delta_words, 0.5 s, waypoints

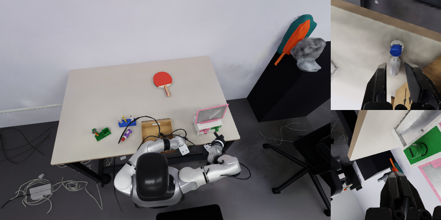R 325 964 427, 46 50 74, -60 -44 67, 0. L 78 1034 434, 9 90 43, -90 26 -35, 23. Camera 1051, -1 84 54, 100 1 0

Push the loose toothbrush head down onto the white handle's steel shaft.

R right 0 tipaway 0 L down 4 away 4 cw 1 close 7
